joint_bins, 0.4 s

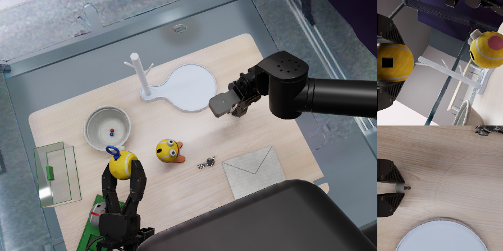R joints -31 -55 68 -108 17 41 61, 354 -238 15, -1 6 -100, 99 15 0, 17. L joints -10 58 -91 -104 -156 65 -47, 284 119 207, 90 -43 10, 43 80 -41, 56. Camera 146 8 904, 23 -10 -97, -38 -92 0

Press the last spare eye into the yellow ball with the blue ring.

125 122 126 114 127 135 135 0 128 128 128 128 128 128 128 95
